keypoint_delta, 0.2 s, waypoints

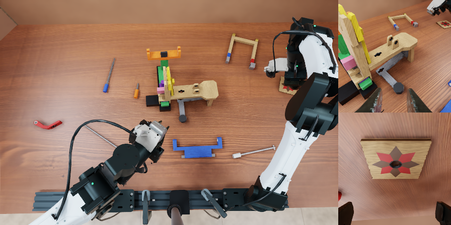R 487 720 373, 46 88 -13, 28 -1 96, 82. L -20 597 151, 57 35 74, 79 2 -62, 25. Camera 787, 0 95 31, 100 0 0

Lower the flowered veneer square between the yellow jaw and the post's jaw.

R501501500503498494505499503 L500500500503500497496500503
